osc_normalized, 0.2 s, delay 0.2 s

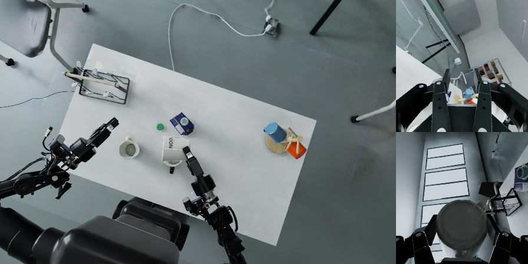R 382 -65 306, 69 72 1, -9 10 -99, 75. L 391 191 313, 88 -48 -6, -16 -41 90, 43. Camera 397 -110 1208, 6 2 -100, 32 -95 0

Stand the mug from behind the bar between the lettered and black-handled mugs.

[-0.001, 0.002, 0.003, 0.000, 0.000, 0.000, -0.37, -0.131, -0.267, 0.049, 0.084, -0.141, -0.253, 0.00]
